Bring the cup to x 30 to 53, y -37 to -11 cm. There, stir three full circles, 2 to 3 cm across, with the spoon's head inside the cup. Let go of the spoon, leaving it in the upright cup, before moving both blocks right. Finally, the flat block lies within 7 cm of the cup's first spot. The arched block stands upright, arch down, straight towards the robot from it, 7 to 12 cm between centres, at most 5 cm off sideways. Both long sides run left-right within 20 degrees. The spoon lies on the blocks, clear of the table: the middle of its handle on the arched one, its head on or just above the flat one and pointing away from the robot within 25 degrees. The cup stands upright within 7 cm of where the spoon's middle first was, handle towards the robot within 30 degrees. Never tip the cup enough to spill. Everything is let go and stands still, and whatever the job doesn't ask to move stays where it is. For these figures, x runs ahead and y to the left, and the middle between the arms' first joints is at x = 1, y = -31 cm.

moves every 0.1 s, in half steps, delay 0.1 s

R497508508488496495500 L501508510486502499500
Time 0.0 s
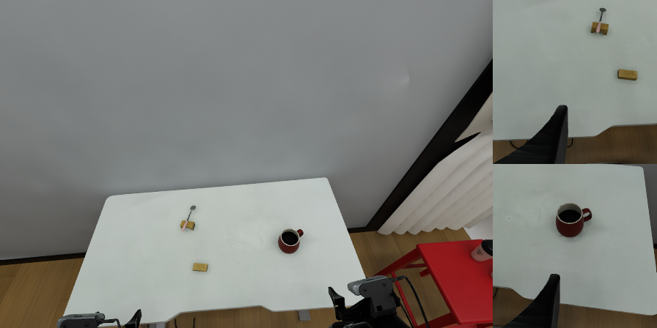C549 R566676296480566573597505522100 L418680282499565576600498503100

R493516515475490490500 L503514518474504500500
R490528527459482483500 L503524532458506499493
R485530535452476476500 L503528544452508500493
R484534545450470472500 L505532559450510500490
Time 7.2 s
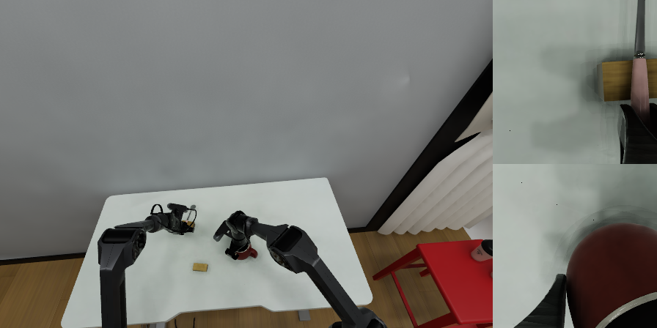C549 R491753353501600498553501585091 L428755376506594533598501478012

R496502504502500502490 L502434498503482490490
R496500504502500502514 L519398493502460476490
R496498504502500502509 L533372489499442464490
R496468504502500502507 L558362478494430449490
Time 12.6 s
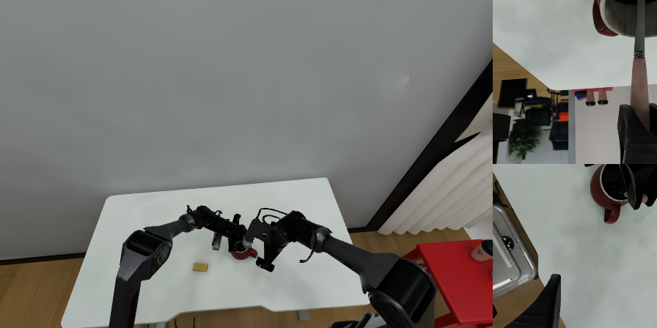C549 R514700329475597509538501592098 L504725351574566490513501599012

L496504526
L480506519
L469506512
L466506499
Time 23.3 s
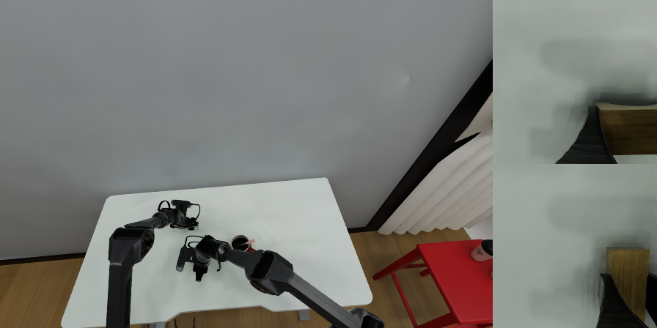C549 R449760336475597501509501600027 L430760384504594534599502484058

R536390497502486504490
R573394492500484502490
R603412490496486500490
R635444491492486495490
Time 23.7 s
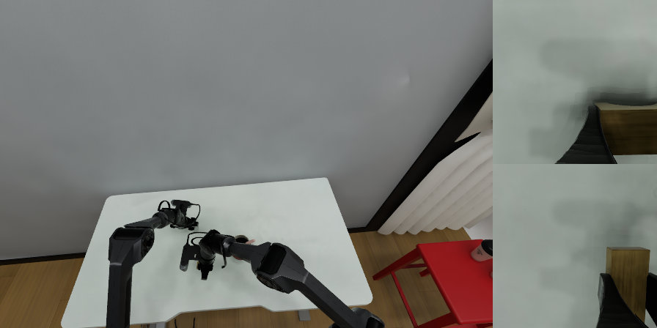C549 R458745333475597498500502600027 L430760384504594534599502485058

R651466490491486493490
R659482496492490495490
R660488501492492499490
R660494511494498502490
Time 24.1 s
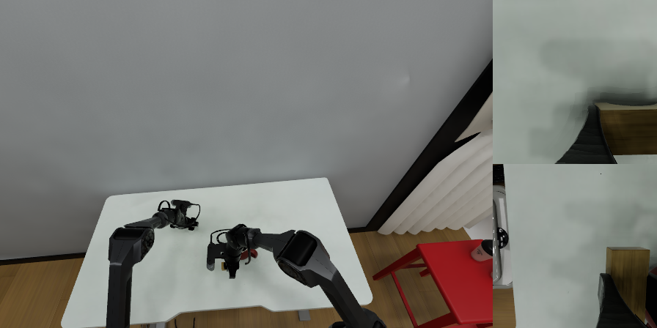C549 R484740330480598491494508599027 L430760384504594534599502485058

R659498517496502504490
R653498538502510506490
R650498556507516509490
R633496589515518511490
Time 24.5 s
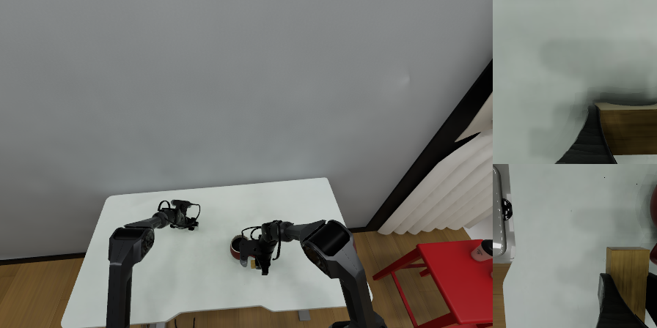C549 R512740333479597488496511599027 L430760384504594534599502485058

R620494610521520512490
R596516610519514508490
R578540600516510503490
R550572574508502501490
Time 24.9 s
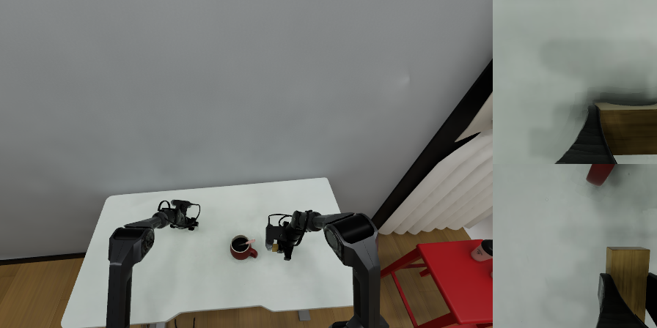C549 R532742349474596501507501600027 L430760384504594534599502485058

R532596553500496498490
R514584529496494500490
R505562518
R499538512
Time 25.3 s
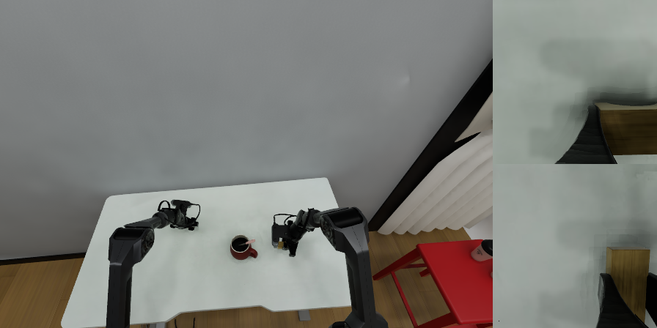C549 R537756356475597500505501600027 L430760384504594534599502485058

R497526512
R499514512 L502488496
R499506512 L505476492
R499502512 L519466461492500499490
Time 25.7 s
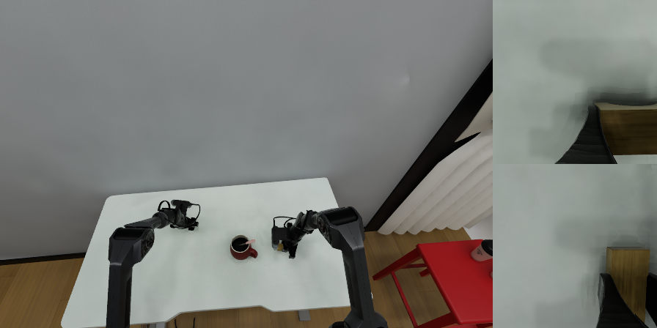C549 R537760356475597500504501600027 L430760384504594533599502484058

R499502512 L535456439488500499490
R499502510500502500504 L556458406482498499490
R499502510 L570466381476496502490
R502498506500500500535 L582476370473498506490
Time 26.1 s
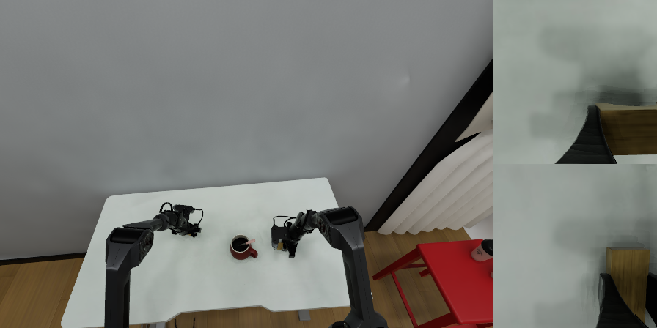C549 R537760357475597500504501600027 L436755371504597523599499485058

R502496500500500500535 L591480369473500510490
R506464498500500502523 L600482377479504512490
R512434497500502502505 L607484384483508515490
R492388497506500504500 L619484395491512517490
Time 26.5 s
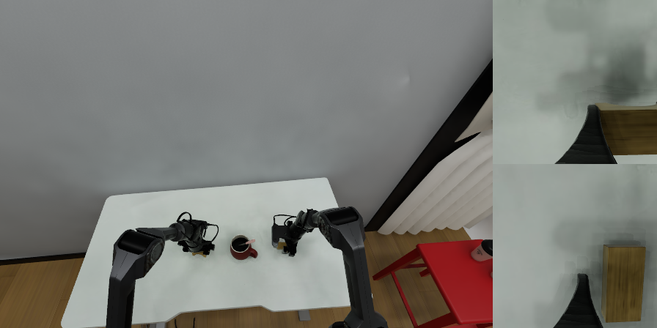C549 R537758358474597502505500600060 L452753348499600507599502483058

R470360496510500505500 L626484404494514520490
R446346496513498507500 L635484416505512518490
R430344494513496507500 L642486429511512515490
R426348492513496507500 L650492450519506508490
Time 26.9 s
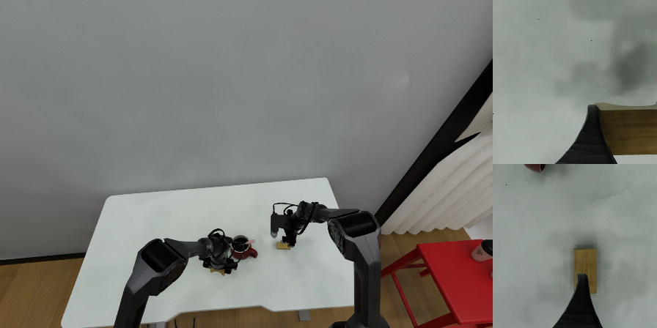C549 R533736361471595510506492599061 L474752330489599503596512474058

R426346494515498507500 L657494464522504504490
R428348502519498508500 L661494491527494494490
R431354505519498510500 L663494513529488488490
R448388502515498507500 L662496537532482478490
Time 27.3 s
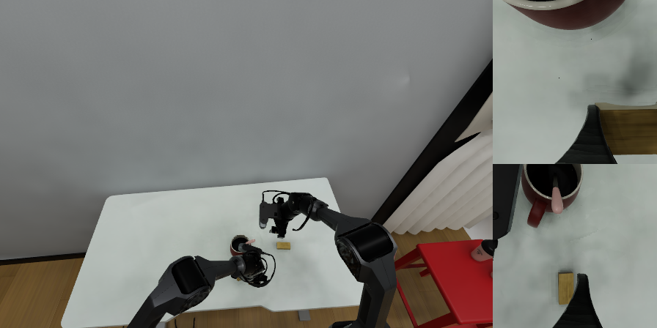C549 R521712362467592518505482598061 L500752324487598515595516474058

R464418499512498505500 L661498551532478474490
R480456496506498502500 L638504551526482474490
R490476497 L619510547522486476490
R496484496 L580514534515492483490
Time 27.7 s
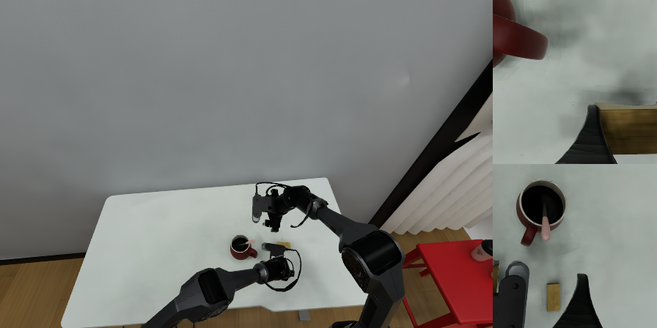C549 R515701362464591523504477597061 L526755330498596528599507486058

R496486496 L550518526511496489490
R496486498 L525514516507498492490
R496488498 L515510513506500494490
R496492498 L511502511506500496490
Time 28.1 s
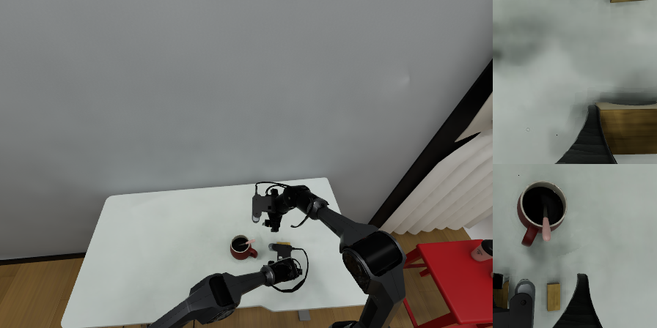C549 R515700362464591523504477597061 L533759333501595532599502489058

R498496500 L511500511506502496490
L509502511
L509500509
L507502509
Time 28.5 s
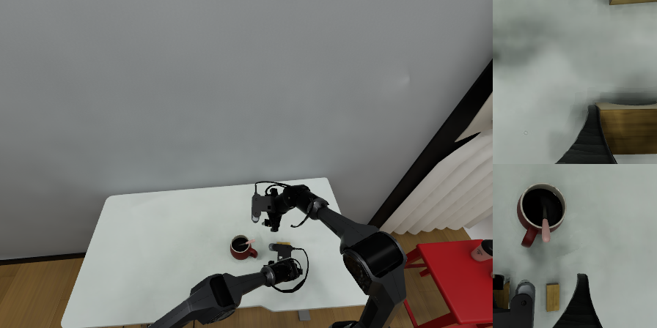C549 R515699362464590523504477597061 L533760333501594533599502489058

L506500506
L506500506
L506502506
L506500506
L506500506
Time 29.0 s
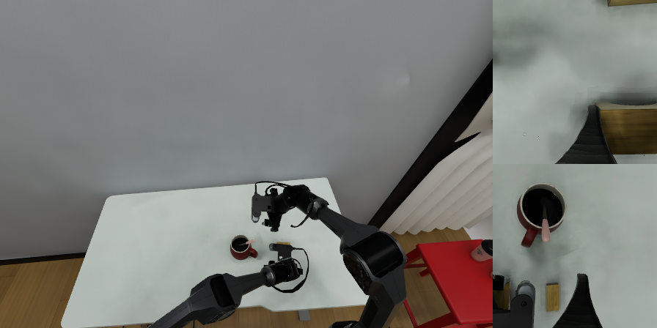C549 R515699362464590523504477597061 L533760333502594533599502489058

L504500506
L504502504
hold
hold
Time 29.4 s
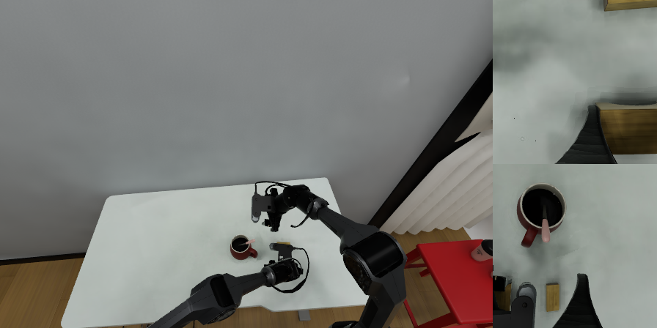C549 R515699362464590523504476597061 L534760334502594534599502488058

hold
L498500500498498500522
L498500500498498500522
L498482494500500500528
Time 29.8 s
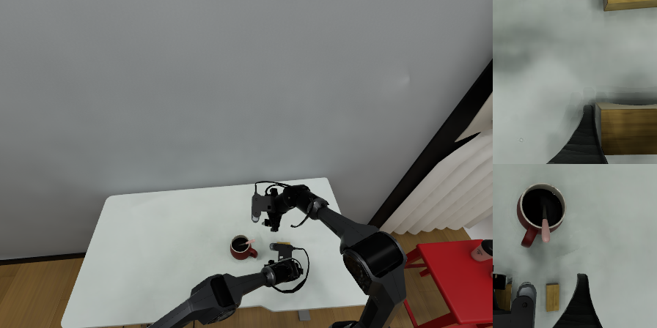C549 R515699362464590523504476597061 L534761334502594534599502488071

L501456488500500498514
L492420475500500498507
L489392467
L462376451498504502500
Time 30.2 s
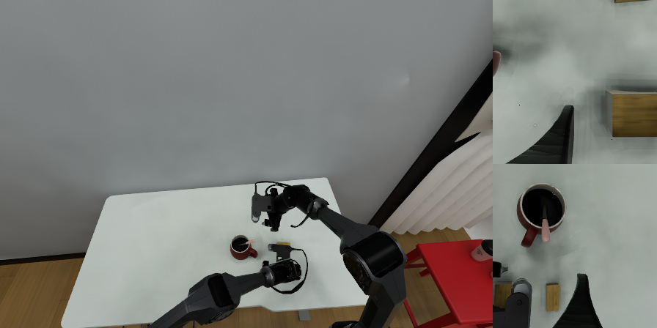C549 R515699362464590523504476597061 L531756331500594533599504489092

L435372439497506508500
L405380436495504512500
L388386439495502512500
L378392448495500508500
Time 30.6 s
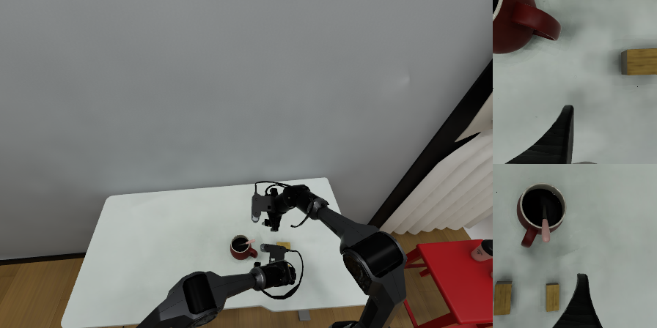C549 R515699362464590523504476597061 L520737323497595531599507486092

L371396454498498506500
R498506496 L367400457500496502500
R496510494496500498500 L363404459500494500500
R483536481483504489486 L366410445502498496500
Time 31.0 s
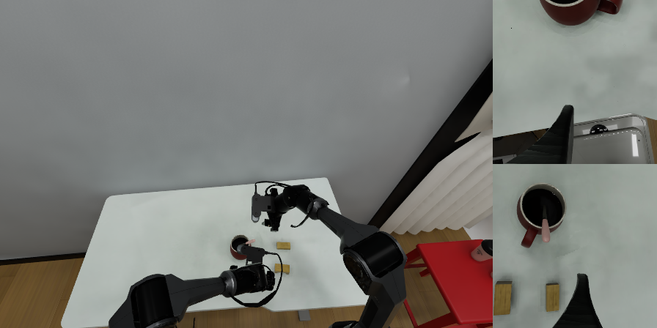C549 R515699362464590523504477597061 L500720314494595530599510487092

R472562470471508482486 L373414432503504492500
R461594455460516467481 L387424409505514488500
R458612445455520454488 L400430394507524485500
R469590455467518461494 L425448404507526485500
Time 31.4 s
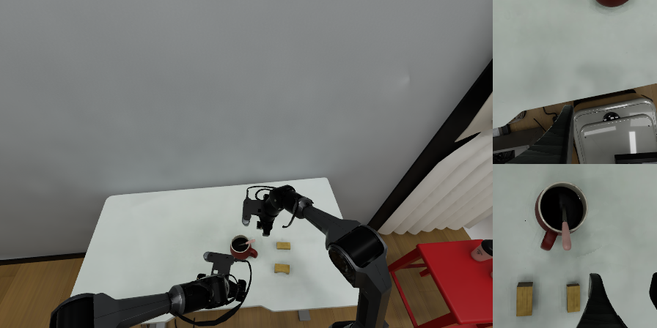C549 R509709357475596511507490599040 L479706303500595532599506484092

R482562469480512472500 L446464424505524486500
R495530486491506487500 L469480457503514492500
R500512498496502494500 L484490479500508496500
R502506498 L491496491
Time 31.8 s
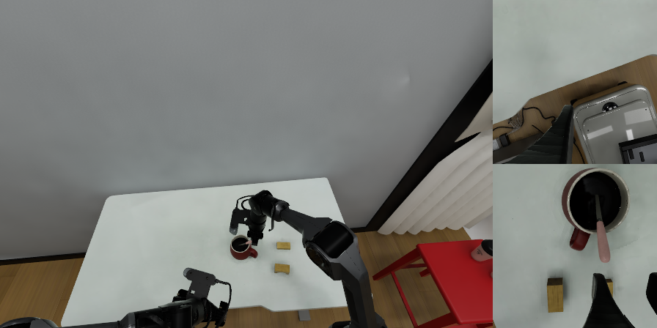C549 R505718352490600501512501599037 L472700292511593535596499473092

R504506498 L492498493
R504508498 L492498493
R502508498 L492498493
R502506498 L492498495
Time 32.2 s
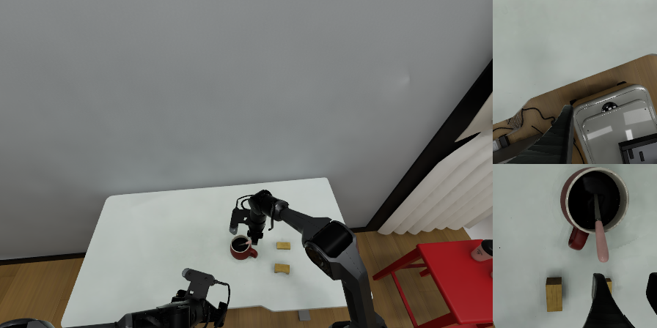C549 R505719352491600500512501599037 L471699292512593535596498472092

L494500496
hold
hold
hold
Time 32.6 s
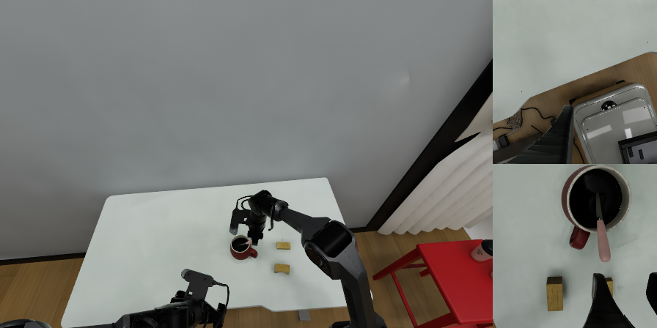C549 R506719352491600500512501599037 L471699291512593534596498472092

hold
R498526500504502502500
R494552500506504504500
R492572499502504502500
R492580499498502500500
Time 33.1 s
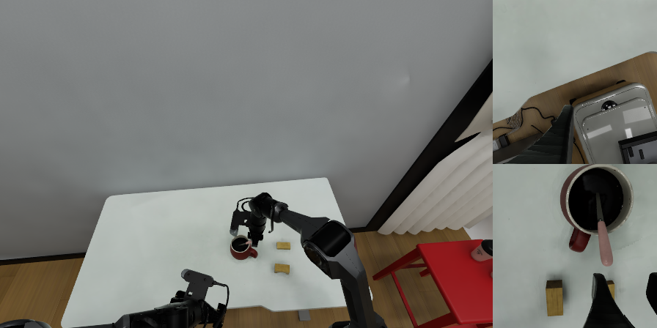C549 R506723352491600501514500599037 L471699291512593534596498472092

R494564498
R494546498
R494524498
R496512498
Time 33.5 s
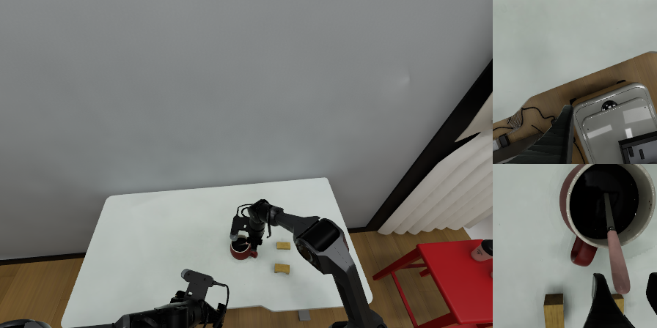C549 R505733352492600500514501599037 L471699291512593534596498472092

R496506496
R498506496
R498506496
R498506494
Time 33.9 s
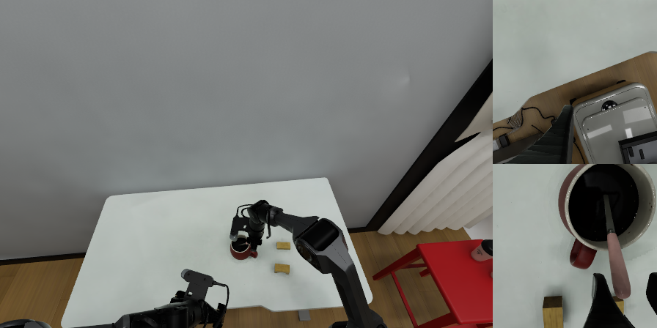C549 R505733353492600500514501599037 L471699291512593534596498472092

R498506494500500500463
R498504496498500500463
R498502498500500500478
R500502500500500500489
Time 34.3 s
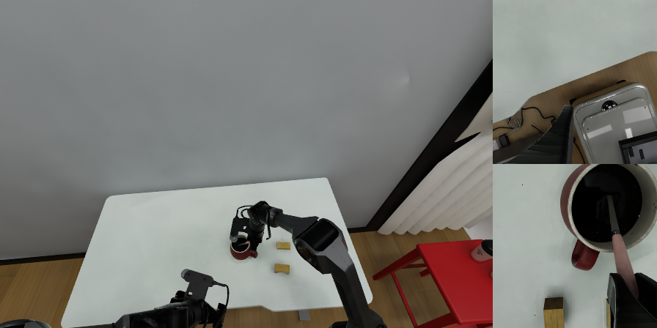C549 R505734352492600500514501599012 L471699291512593534596498472092

R500502500500500500489
R500502500500500500489
R508474499
R518448495
R529414494
R537388495498500498490
R538388497502510506490
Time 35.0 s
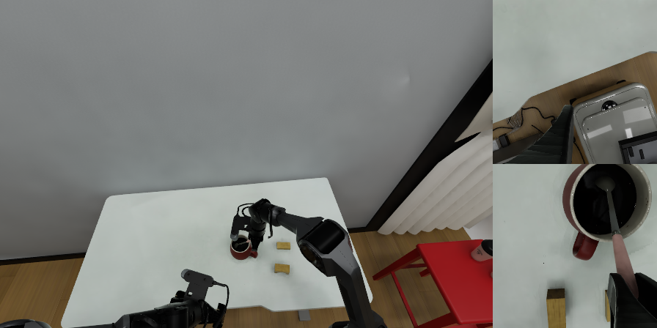C549 R506727351491600500514501599012 L471699291512593534596498472092

R538396497505522516490
R537428491506544529490
R537456485505560537490
R531494482501576538490
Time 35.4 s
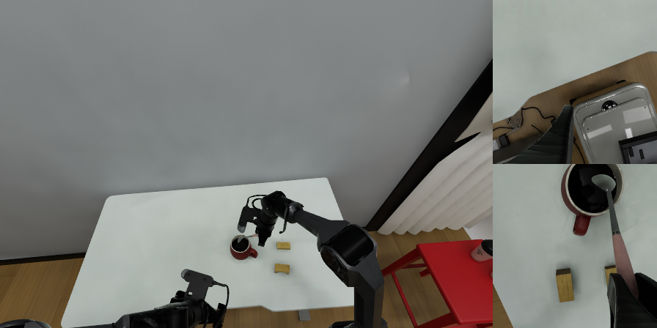C549 R513713349483599503528502596012 L471699291512593534596498472092

R527518484499584538490
R525532486499590536490
R523536488499592534490
R523538490504594530490
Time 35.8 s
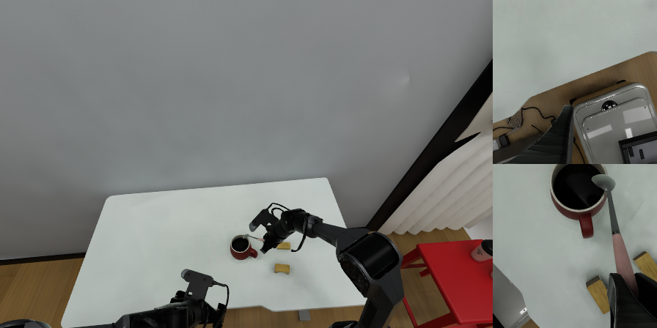C549 R517718343469594512566512574012 L471699291512593534596498472092

R525538492506596527490
R527542488512598521490 L508512523498486506500
R529546484517598515490 L517524543493472513500
R538558479530592502490 L532546583487450517500
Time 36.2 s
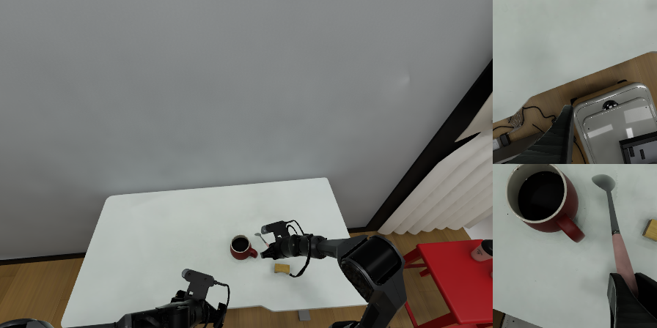C549 R522727339470590532593521530012 L471700292509594534597500474092

R544570473537588491490 L543560612482432519500
R551572470548568478490 L550572630483420513505
R553570470557550468490 L551576636483416507505
R544550477551528470490 L553580641488416499505
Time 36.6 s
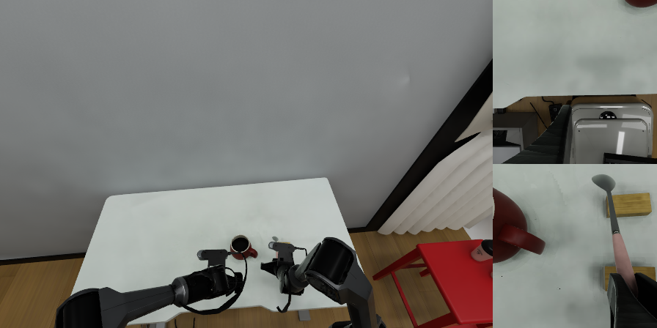C549 R528741332497582558599510490012 L478710311489596525599509510095

R531534486540514475490 L553580641490418495500
R512512501523506490490 L553578641495424490500
R498500506512502499490 L553578641499428488500
R493496508506502502490 L548572628501440486500
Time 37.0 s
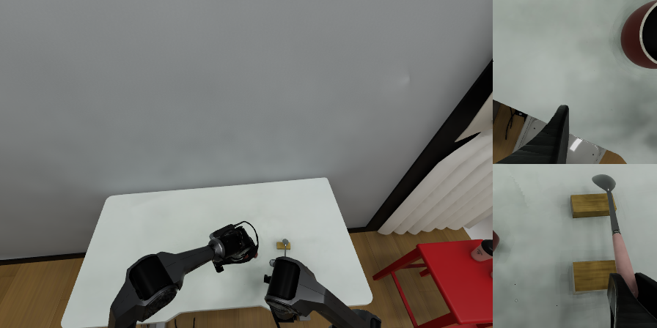C549 R534747329513569572599498484012 L488724335483598514585507552099

R493496508 L541566616503452486500
R493496508 L525542570503472490500
R492496505 L509520533500484494500
R494496506 L501506510500494498500
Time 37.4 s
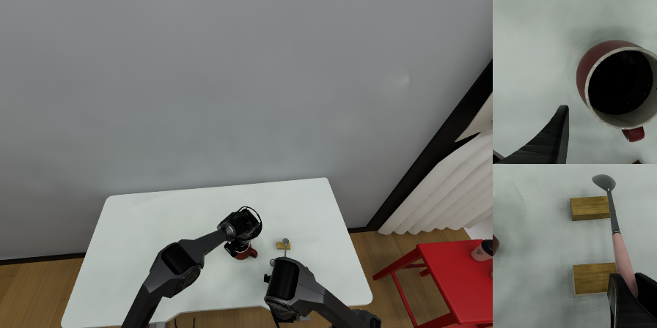C549 R534747330513568572599499484012 L494734351486598512571501570099

R496498504 L502502506
L500502504
L500502504
L498504504
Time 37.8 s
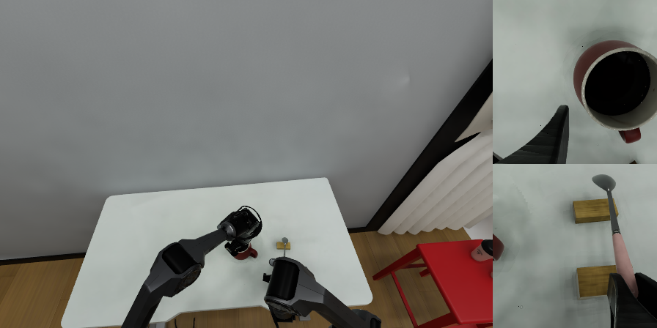C549 R533746330513567573599500483012 L494734352487598512570501571099

L498504504
hold
hold
hold
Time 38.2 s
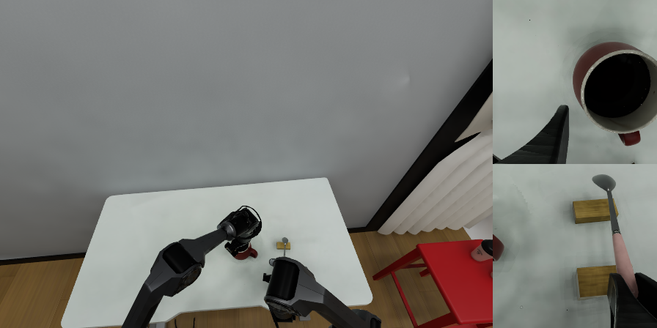C549 R533746330513567573599500483012 L494735352487598512570501572099

hold
R496518494500494500490 L498528500
R493538487502490500490 L494556502504502496500
R491544489500490502490 L492584505502500498500
R489540493500492502490 L491600511
R490524497 L491584513500500502500
